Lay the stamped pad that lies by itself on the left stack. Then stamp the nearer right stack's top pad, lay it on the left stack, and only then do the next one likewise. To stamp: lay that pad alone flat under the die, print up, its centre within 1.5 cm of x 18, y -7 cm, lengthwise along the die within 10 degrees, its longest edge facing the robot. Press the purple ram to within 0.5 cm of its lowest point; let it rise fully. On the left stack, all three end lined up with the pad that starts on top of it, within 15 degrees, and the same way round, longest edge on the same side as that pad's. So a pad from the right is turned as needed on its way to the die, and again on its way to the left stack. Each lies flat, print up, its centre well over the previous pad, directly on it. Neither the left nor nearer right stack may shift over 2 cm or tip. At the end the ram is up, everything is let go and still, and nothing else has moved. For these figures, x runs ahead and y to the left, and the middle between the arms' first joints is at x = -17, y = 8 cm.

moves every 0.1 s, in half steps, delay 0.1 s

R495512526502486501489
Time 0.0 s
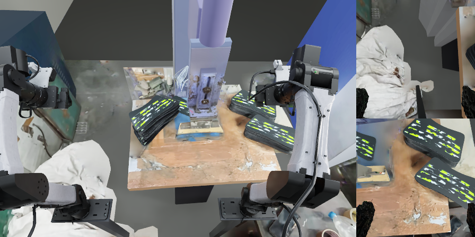C554 R579638367501588547600500499095 L399639362499589546600499505094

R490526555507474502489
R487530564507470504493
R482532576512464505488
R477528583516458506488
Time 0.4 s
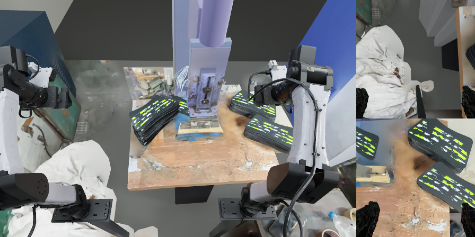C554 R578643374495588546600501510079 L399639362499589546600499505094

R477522573518462505494
R471526576519460507488
R466528578519456507488
R468524571519460507493
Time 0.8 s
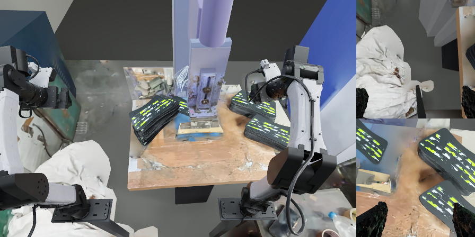C554 R575649384484586549596503527062 L399639362499589546600499505094

R462530573517458508488
R458532574519456507488
R458526566517458508493
R452532565517456508488
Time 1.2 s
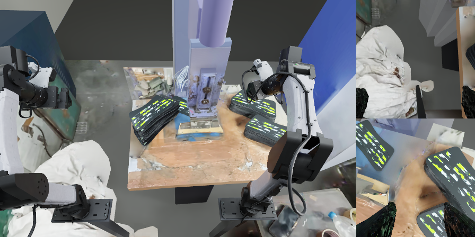C554 R572655393474583549591504541050 L399639362499589546600499505094

R446534567517454510488
R448528560517458510494
R446532561517456510488
R442528562521454509488
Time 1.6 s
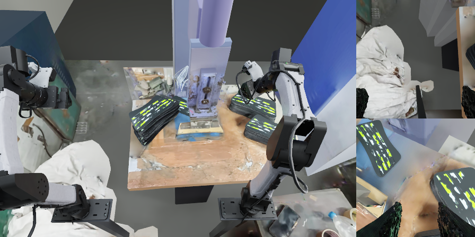C554 R567663401463581546582505557037 L399639362499589546600499505094

R447520556519458509493
R444520559522456511490
R441516564524454512491
R446510559522458513495
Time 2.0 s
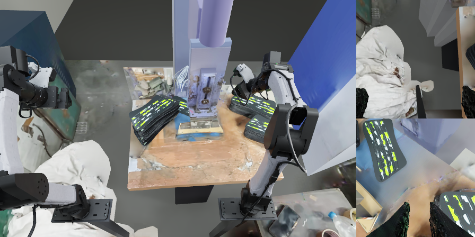C554 R560672409451577540568505573019 L399639362499589546600499505094

R436516555520458513494
R431518552518460514494
R424522554519458516500
R438512540514468513500
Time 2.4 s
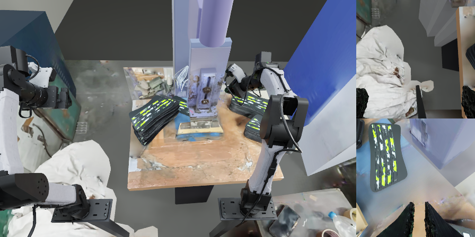C554 R554678416443574536556503583014 L399639362499589546600499505094

R439514536512470513500
R435516537513468515500
R425524544513464517500
R434524531508468514500
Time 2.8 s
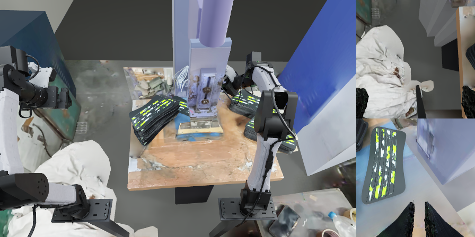C554 R545684424435570530542500591014 L399639362499589546600499505094

R432530523508466514493
R429528520509464516493
R425532521507462519500
R424546511503460518496
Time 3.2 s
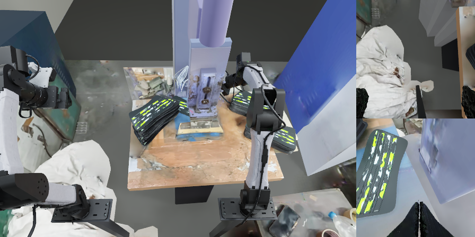C554 R537690431429566525528495596004 L399639362499589546600499505094

R429548499499462517500
R445536488496468516500
R453528482494478514500
R461522480493486512500
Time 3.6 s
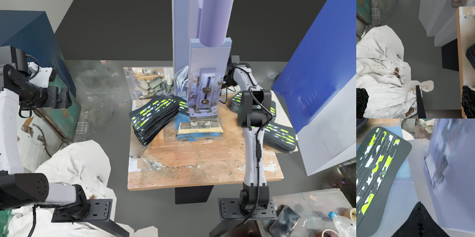C554 R529699433424563515514493599000 L399639362499589546600499505094

R462520482493492512500
R465524485493494510500
R469528486493494510500
R473522491493496510500
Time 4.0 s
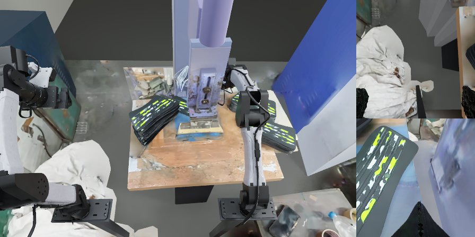C554 R526701432423563513512493599000 L399639362499589546600499505094

R476526490493496510500
R476532488490498509500
R475538486488498510500
R475534486488498510500
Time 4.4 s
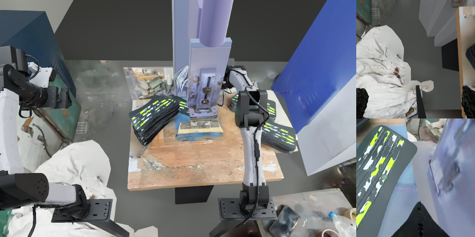C554 R525702433423562514511491599000 L399639362499589546600499505094

R478526487488498510500
R482522486488498510500
R484520486488498510500
R484518486488498510500
